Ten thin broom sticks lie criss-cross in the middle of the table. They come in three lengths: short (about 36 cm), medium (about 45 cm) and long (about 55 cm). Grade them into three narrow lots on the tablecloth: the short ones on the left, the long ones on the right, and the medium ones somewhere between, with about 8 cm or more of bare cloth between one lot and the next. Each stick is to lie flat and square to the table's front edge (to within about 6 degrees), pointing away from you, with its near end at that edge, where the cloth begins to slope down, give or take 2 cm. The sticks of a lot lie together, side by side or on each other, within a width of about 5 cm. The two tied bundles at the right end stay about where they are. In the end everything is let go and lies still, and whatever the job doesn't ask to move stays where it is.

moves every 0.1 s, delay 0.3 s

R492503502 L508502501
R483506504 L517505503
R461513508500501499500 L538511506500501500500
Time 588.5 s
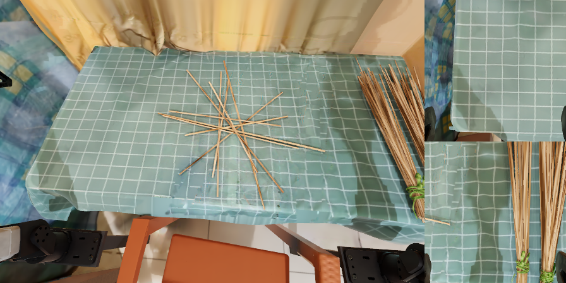C564 R614562300500590545600502495098 L393561314502590544600500496098

R445516512501503499500 L554514508
R434518515503505499500 L565516510503498500500
R435518518504510499500 L566515513504495500500
R438519520505512499500 L565516516504493499500
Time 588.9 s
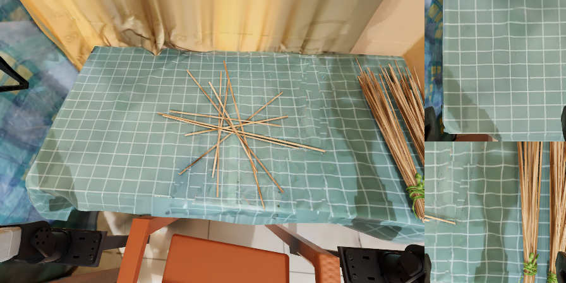C564 R606566302499591542600502498098 L402564315504591542600500490098

R439520523504513498500 L565518519504492499500
R448520522504513498500 L565520520504491500500
R456517520504512499500 L565520519504492500500
R472507516505511500500 L556515518504492499500
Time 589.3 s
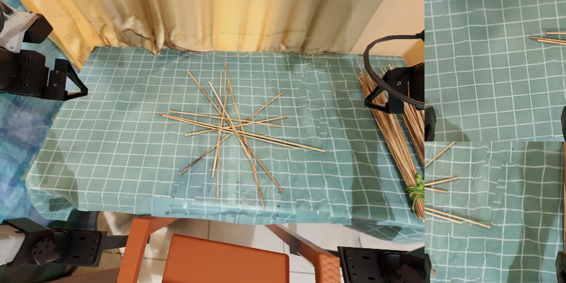C564 R581573305499591542600501501098 L427570316507591542599500483098

R482500513505509500500 L548507518506493498500
R492493510505507500500 L532499515506493498500
R497491507505504500500 L521496512506494498500
R500492505504503499500 L510495509504495499500
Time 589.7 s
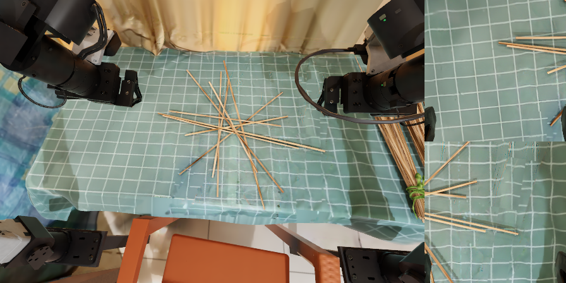C564 R566581309504591541600499494098 L449579320505591540599502484098

R500493503503502499500 L503495507503496500500
R500493503503501499500 L501495506503497500500
R500494503 L500496505503498501500
R500494502 L500497504502498501500
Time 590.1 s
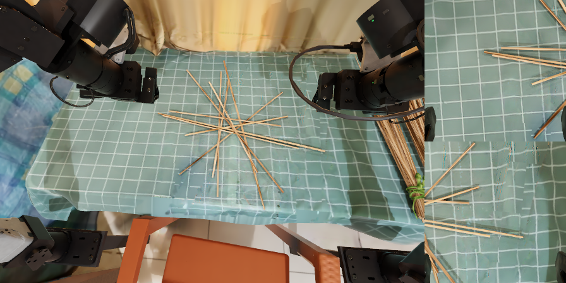C564 R565581311505590543599499490098 L456580322506590543599500487098

R500496501 L500497504
R500497501 L500497503
hold
hold
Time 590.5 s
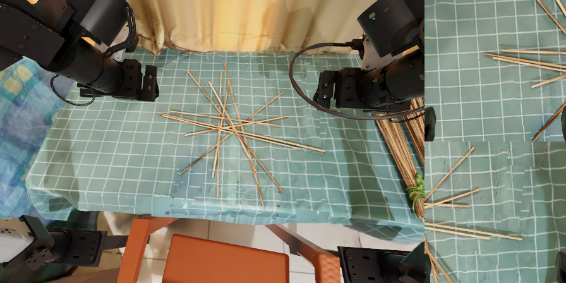C564 R565580311506589545599499489098 L456579323505590544599500488098

hold
hold
hold
hold
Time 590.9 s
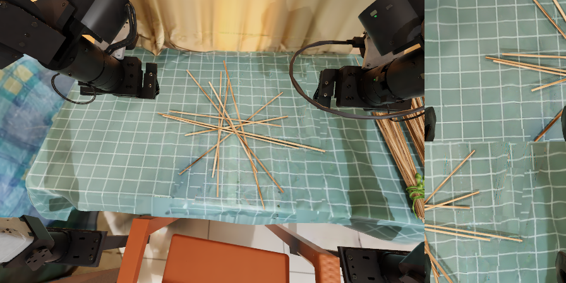C564 R565579312506589546599499489098 L456578323504589546599500489098

R494508497497497500460
R488516495495494500460
R473536490488486500460
R459556485482478500460
R449573480477472499468
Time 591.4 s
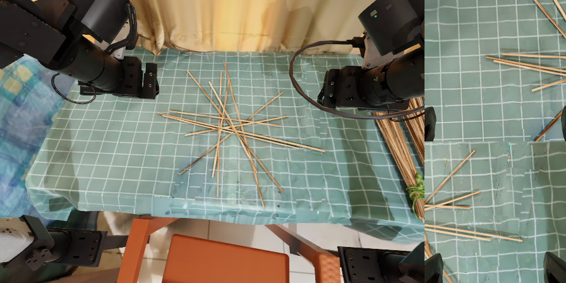C564 R564579312506589546599499490069 L456578323504589545599501489098

R444578477475469498487
R443575477476468498500
R445571476477468497500
R453560478479472497500
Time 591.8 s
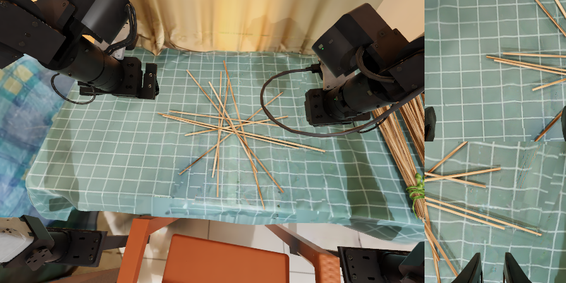C564 R553594308501595532600496509019 L456578323504589545599501489098

R458548482483476498500
R470531487488482500500
R480521488490487500500
R490511490493492501500
